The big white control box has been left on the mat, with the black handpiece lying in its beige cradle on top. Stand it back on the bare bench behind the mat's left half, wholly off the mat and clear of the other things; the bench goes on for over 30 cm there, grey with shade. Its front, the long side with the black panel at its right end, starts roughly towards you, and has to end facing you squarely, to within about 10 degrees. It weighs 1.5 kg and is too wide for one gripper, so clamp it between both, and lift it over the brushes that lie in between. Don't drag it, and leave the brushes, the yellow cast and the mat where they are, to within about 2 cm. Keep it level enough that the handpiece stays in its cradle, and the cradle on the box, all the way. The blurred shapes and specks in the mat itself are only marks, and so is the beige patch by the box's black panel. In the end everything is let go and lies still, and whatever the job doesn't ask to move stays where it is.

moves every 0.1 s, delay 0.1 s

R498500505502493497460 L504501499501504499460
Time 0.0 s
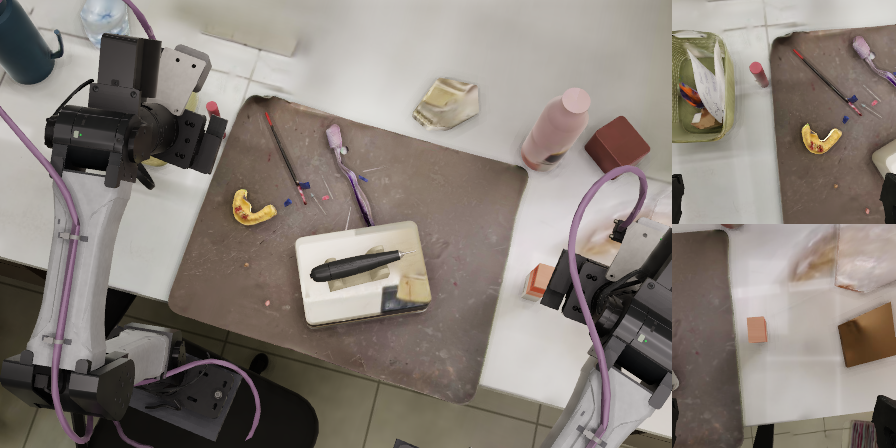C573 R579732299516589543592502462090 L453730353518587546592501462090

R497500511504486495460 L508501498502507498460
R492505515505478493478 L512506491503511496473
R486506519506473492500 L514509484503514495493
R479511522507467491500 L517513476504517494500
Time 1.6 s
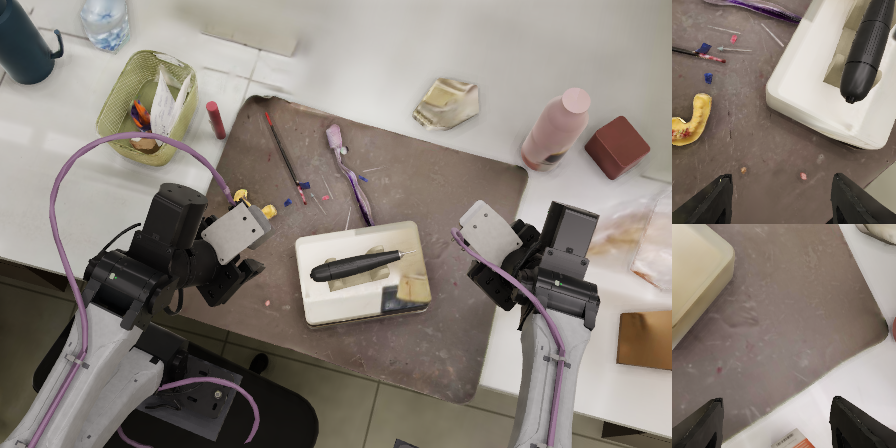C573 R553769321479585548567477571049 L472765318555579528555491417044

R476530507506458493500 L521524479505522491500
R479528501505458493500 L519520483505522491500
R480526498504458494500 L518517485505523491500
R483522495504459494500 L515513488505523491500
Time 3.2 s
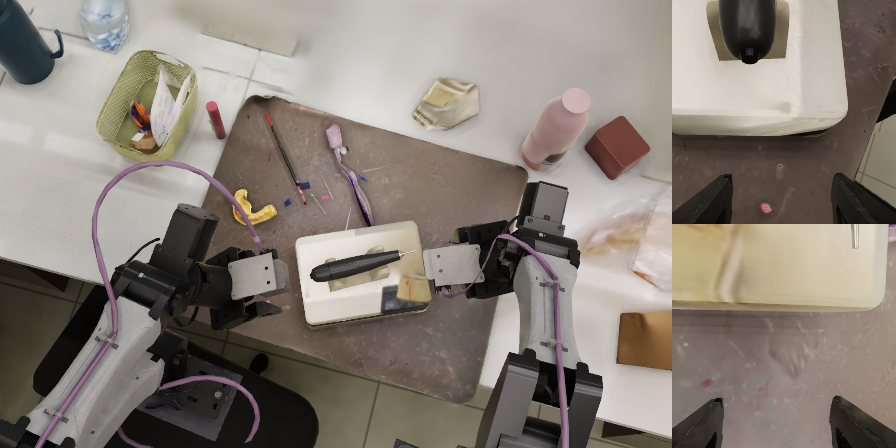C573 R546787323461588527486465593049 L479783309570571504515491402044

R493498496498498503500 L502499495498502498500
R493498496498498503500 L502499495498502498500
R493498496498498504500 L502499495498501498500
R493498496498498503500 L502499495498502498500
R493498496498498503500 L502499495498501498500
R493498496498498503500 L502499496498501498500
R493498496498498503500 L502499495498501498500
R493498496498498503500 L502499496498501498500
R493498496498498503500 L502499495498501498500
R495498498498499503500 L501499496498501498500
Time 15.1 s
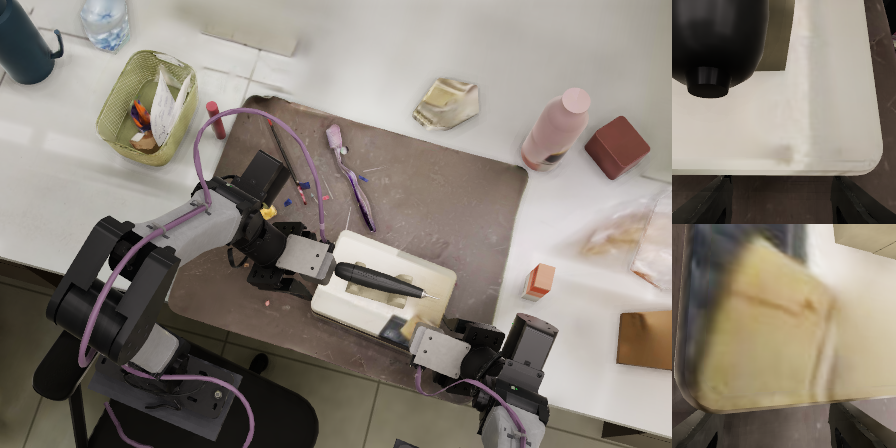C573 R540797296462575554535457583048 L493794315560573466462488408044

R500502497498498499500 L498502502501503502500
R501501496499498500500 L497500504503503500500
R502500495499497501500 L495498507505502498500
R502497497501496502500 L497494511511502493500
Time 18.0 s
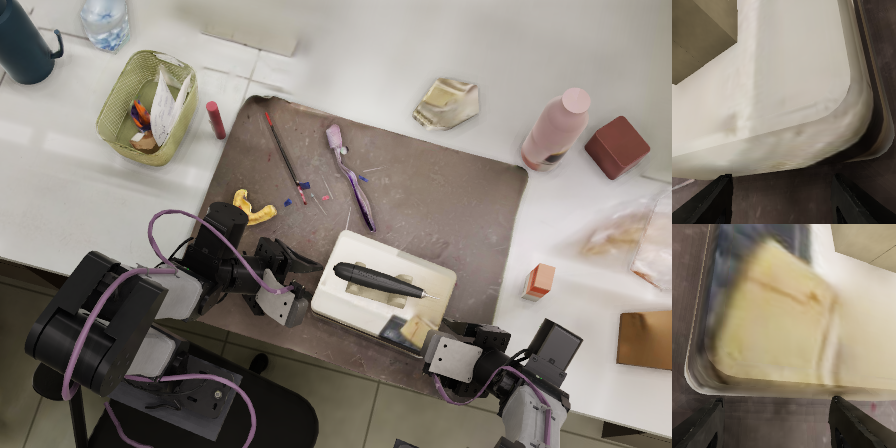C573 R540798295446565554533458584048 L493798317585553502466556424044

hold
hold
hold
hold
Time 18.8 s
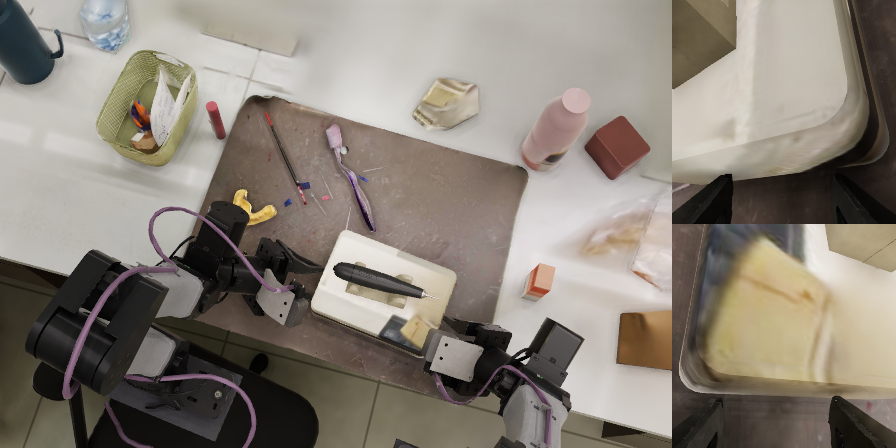C573 R540797296447565554533457584048 L493798317585553500466555424044

R498502500 L503495501
R497502500 L504496501
R493500500499499502500 L506494498502502497500
R489498499500498504500 L508491496503504496500
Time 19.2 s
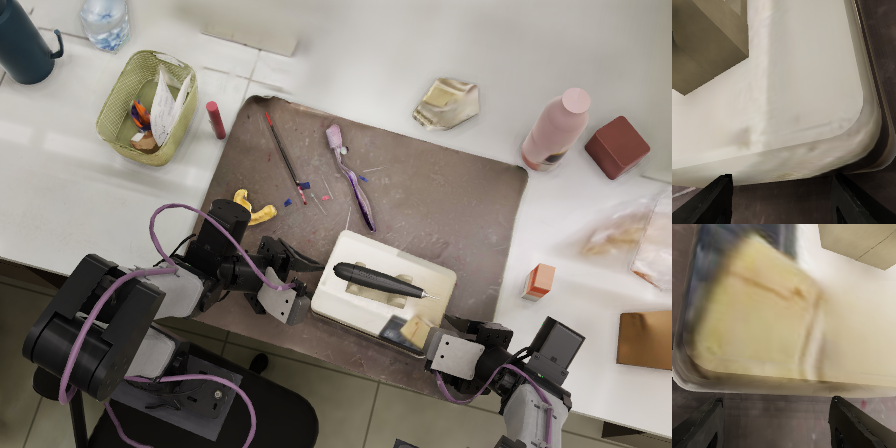C573 R541797297447564555534456583048 L494797317585553500466554423044

R482491498503495508500 L512483492504509491500
R477484499506493512500 L517475487506514486500
R470474500511489517500 L522464482508520480500
R463465501515486522500 L527453477510525474500
R459457501518484525500 L529446473511529471500
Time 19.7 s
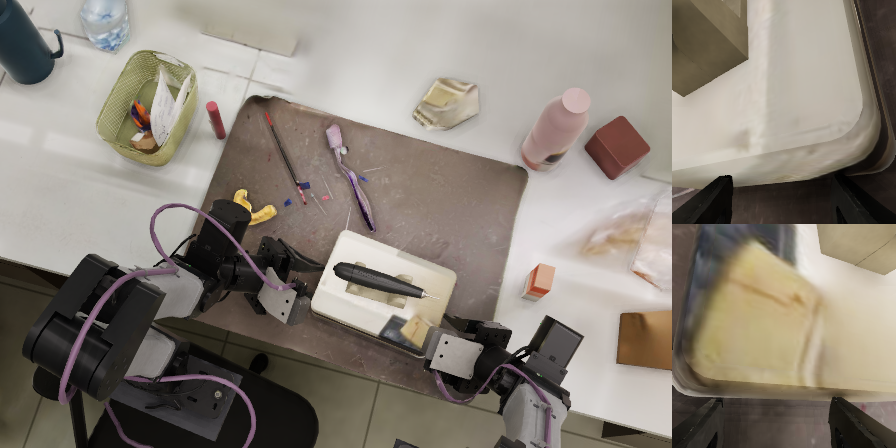C573 R540797297446564555533456584048 L494797317585553500466554423044

R456450502521482528500 L531439470512532468500
R455441502521482529500 L530432469511533468500
R455433502522482530500 L530425468510533468500
R455421501521482530500 L529414467509533468500
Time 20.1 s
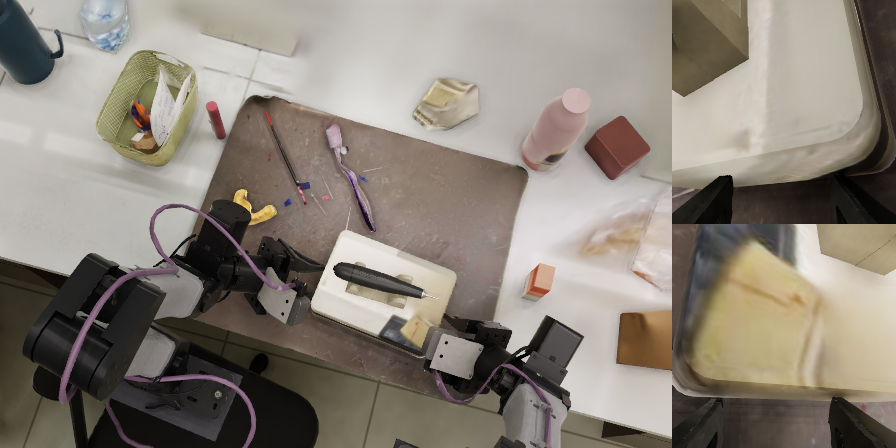C573 R540796297446564555533457584048 L494797316585553499466553422044

R455413501522482530500 L529404467509533468500
R456407503523482529500 L531394470512533466500
R456405504524482528500 L531389470514533466500
R456414504525481528500 L531396470516533465500
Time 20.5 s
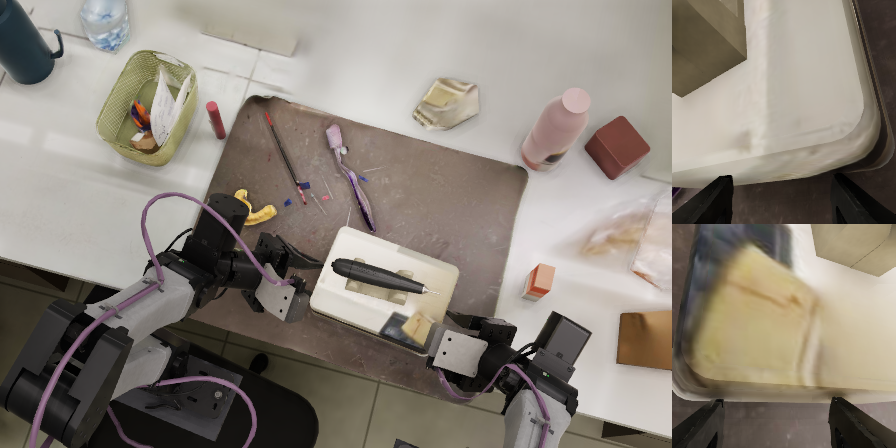C573 R540787297446564555533456584048 L494788316585553499466553422044

R456423504525481527500 L530402469517534465500
R455434502523480528500 L530414468516534465500
R455438501523480528500 L529419467516534466500
R455439502524480527500 L530420468517534465500
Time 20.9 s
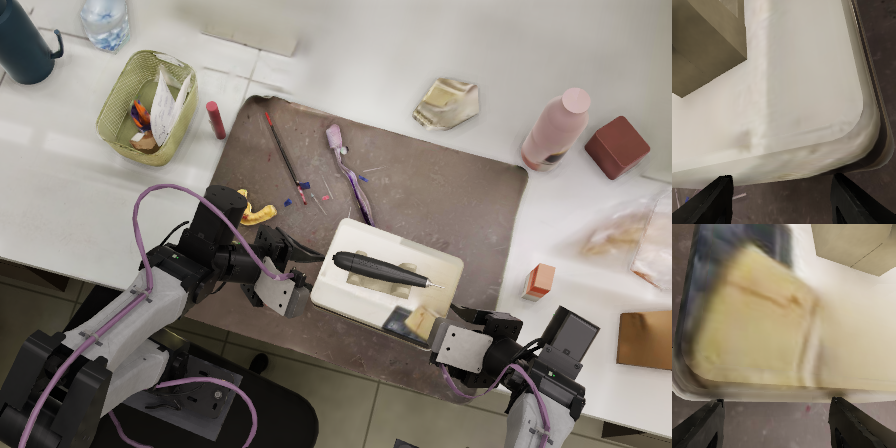C573 R540781297447564556533455583048 L494782317585552500466554423044

R456440503525481527500 L530419469517534465500
R456439504525481527500 L531418470518533464500
R456439505525481527500 L531418470518533464500
R457440505525481527500 L531418470518534464500
R457440504525481527500 L531419470518534465500
R457440504525481527500 L531419470518534465500
R458442507525481526500 L531418471518534465500
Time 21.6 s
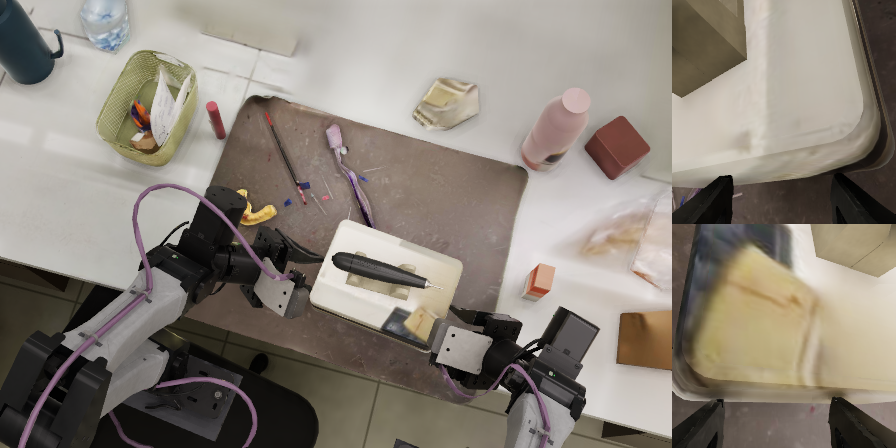C573 R540781297446564555533456583048 L494783316585553499466553422044

R460443510525482524500 L531416472518534464500
R460443514525482523500 L531416475518533465500
R460443517525482522500 L531416477519533465500
R459441524526481521500 L530418482518532466500
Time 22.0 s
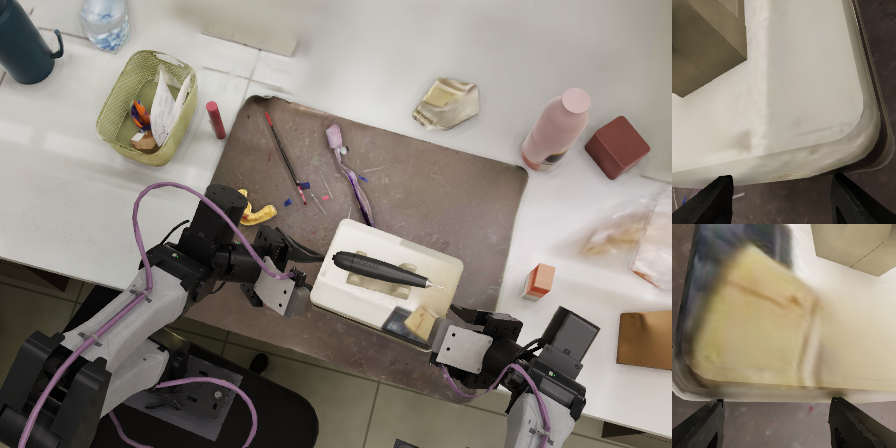C573 R540781298447564556534456583048 L494782317585553499466553422044

R458441530526480519500 L529422485518532467500
R456439537527478518500 L529425491517531468500
R454436542528477517500 L530427495517530469500
R451433549529476516500 L531428502517529470500
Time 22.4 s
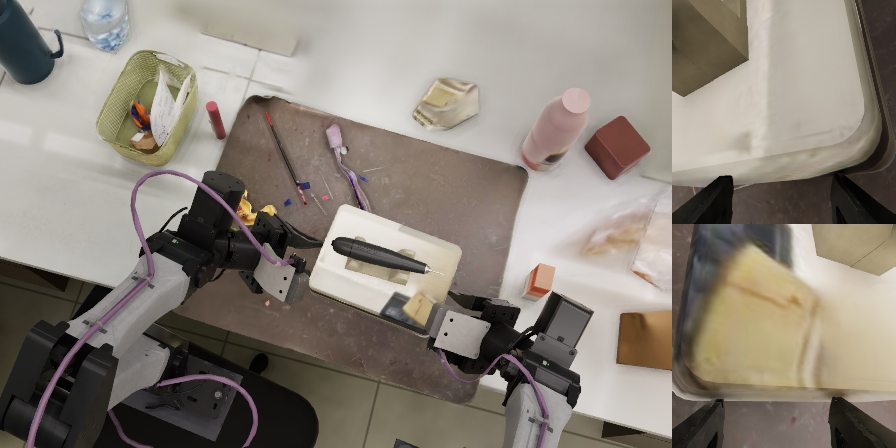C573 R540781303447563557534455582048 L493781323584554502467554423044

R448431555531475515500 L533430507517528470500
R445429561532473515500 L534431513516528471500
R442427564532472515500 L536432517516527472500
R438424567533470517500 L538433521516527472500
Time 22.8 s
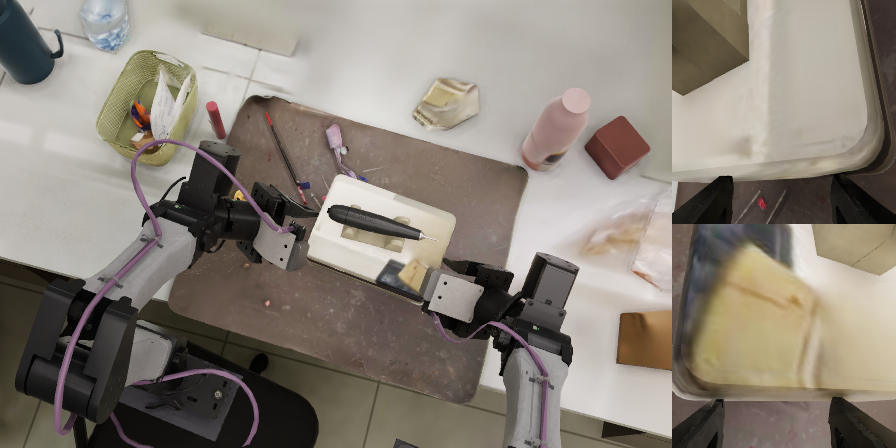C573 R538781316447564556534456583048 L492781335582557506468553422044

R433422568534468518500 L540434523515527472500
R429421567534467519500 L542435524515527472500
R424420564533465521500 L544435524513526472500
R421420560532465521500 L545435522513526472500
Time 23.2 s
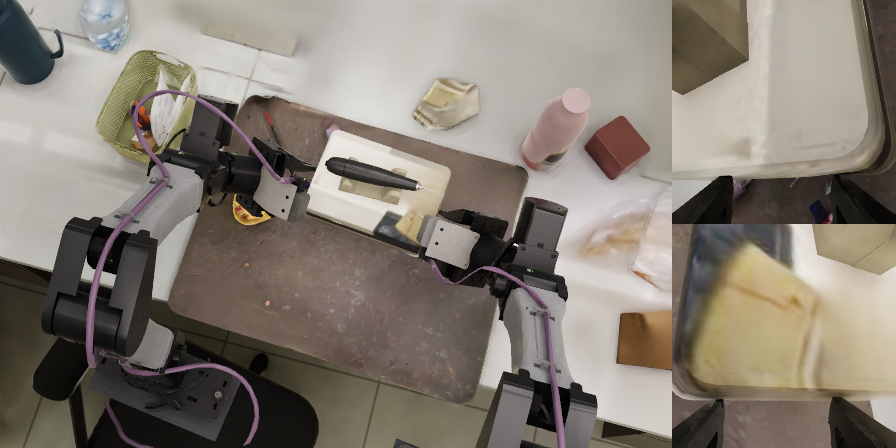C573 R538781335445563555533456583048 L491780353580560509469554421044

R418420557530464522500 L547434521512526472500
R414420553530464522500 L549434518511527472500
R411419550529464522500 L550434516511527471500
R407419545529464522500 L551434512510527471500
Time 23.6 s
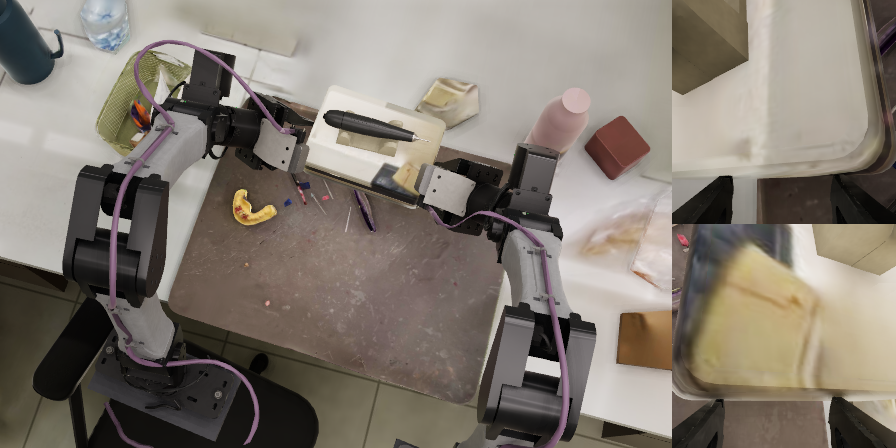C573 R537782354443561555532455583048 L490780371579561512470554422044

R404418542528464521500 L552434509509527471500
R401416539529464521500 L553433506509527470500
R398414536529464521500 L554432505509527470500
R395412533529464520500 L556431502509527469500
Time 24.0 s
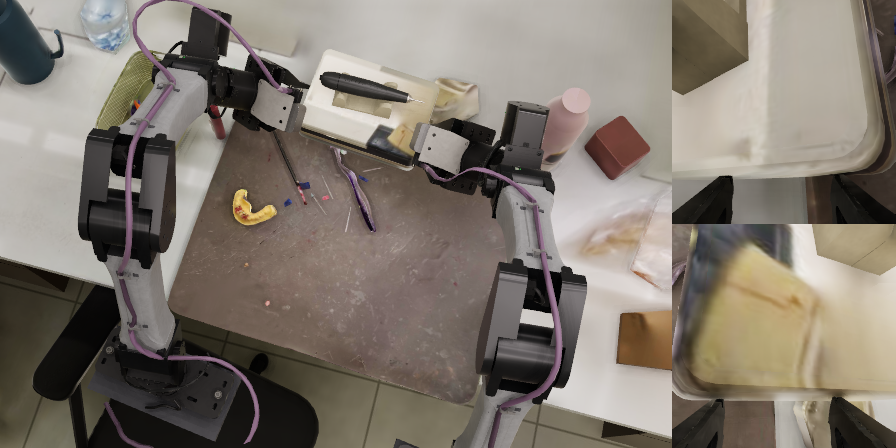C573 R536783370441560554532456584048 L488780386578562512470554422044

R392410531530463519500 L557430500508526469500
R389409527530463519500 L559430497508526469500
R387408524530463519500 L561428494508526469500
R385407520531464518500 L563428492508527469500
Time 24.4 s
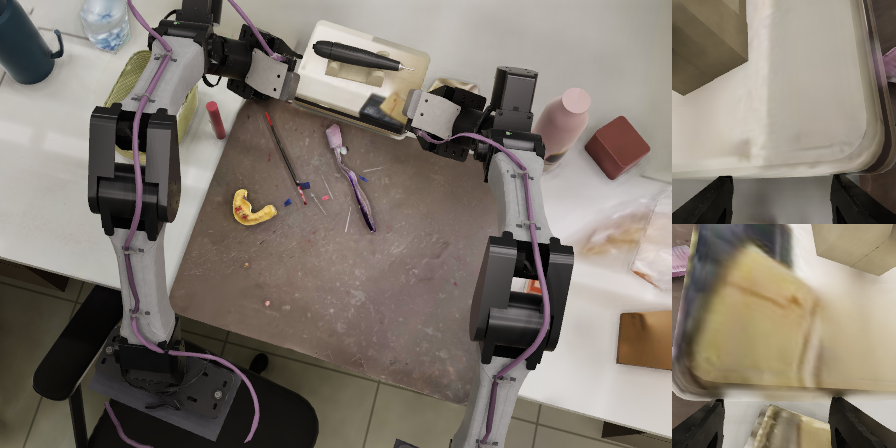C573 R533784383440559554532456584048 L486781399577563514470554422044

R383406517531463518500 L565428490507527469500
R381406513531463518500 L568430487508527468500
R379407511532463517500 L570432485508527468500
R378409508534463517500 L572436483509527468500
